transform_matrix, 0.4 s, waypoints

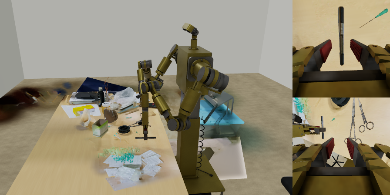R 352 25 120, -5 49 -87, 7 -87 -50, 33. L 363 235 16, -1 0 -100, -10 -100 0, 47. Camera 527 1774 862, -10 -93 -34, -99 11 0
right matrix: 0.996 0.072 -0.051 0.352 0.088 -0.865 0.493 0.025 -0.008 -0.496 -0.868 0.120; gripper: 0.033
left matrix: 0.995 -0.096 -0.015 0.363 -0.096 -0.995 0.001 0.235 -0.015 0.000 -1.000 0.016; gripper: 0.047

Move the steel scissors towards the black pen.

right matrix: 0.996 0.072 -0.051 0.352 0.088 -0.865 0.494 0.025 -0.008 -0.496 -0.868 0.120; gripper: 0.034
left matrix: 0.995 -0.096 -0.013 0.364 -0.097 -0.995 -0.004 0.234 -0.013 0.005 -1.000 0.037; gripper: 0.048
